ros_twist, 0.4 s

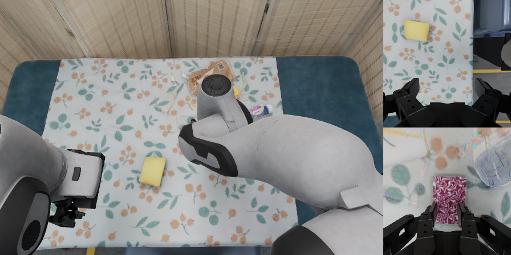R 557 -46 34, 0 0 -100, -22 -98 0, 33. L 321 246 296, -2 2 -100, -100 4 2, 85. Camera 240 2 863, 38 2 -92, 1 -100 -1

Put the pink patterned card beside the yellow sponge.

right_twist: {linear: {x: 0.001, y: -0.001, z: -0.019}, angular: {x: 0.00, y: 0.00, z: 0.00}}
right_gripper: {position: 0.014}
left_twist: {linear: {x: 0.000, y: 0.000, z: 0.000}, angular: {x: 0.00, y: 0.00, z: 0.00}}
left_gripper: {position: 0.085}
